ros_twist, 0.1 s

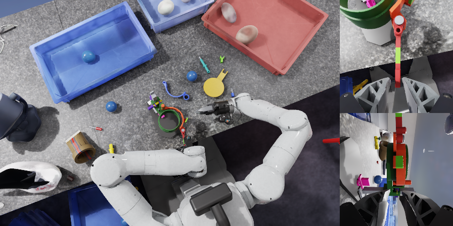R 397 -179 147, 25 97 2, 0 -2 100, 20. L 239 -33 177, 26 -4 -97, -27 -96 -3, 17. Camera 191 77 1257, 22 -10 -97, -41 -91 0

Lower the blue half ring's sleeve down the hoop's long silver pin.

right_twist: {linear: {x: 0.012, y: 0.003, z: -0.006}, angular: {x: -0.03, y: 0.16, z: -0.12}}
right_gripper: {position: 0.018}
left_twist: {linear: {x: -0.010, y: 0.003, z: 0.059}, angular: {x: -0.01, y: -0.02, z: -0.01}}
left_gripper: {position: 0.018}
